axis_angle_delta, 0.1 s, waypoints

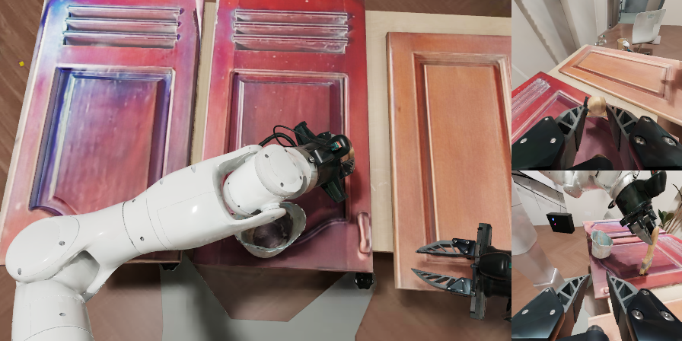R 289 -244 210, 9 85 -53, 99 -11 0, 27. L 475 -103 188, 47 -58 -67, -82 -56 -9, 27. Camera 176 27 1001, 29 3 -96, 11 -99 0

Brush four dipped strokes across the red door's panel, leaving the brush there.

right position: -0.1 0.0 0.0; rotation: -0.39 0.85 0.35 0.7; gripper: 2.8
left position: 3.1 -0.2 1.0; rotation: 0.83 -0.14 -0.55 26.2; gripper: 0.0
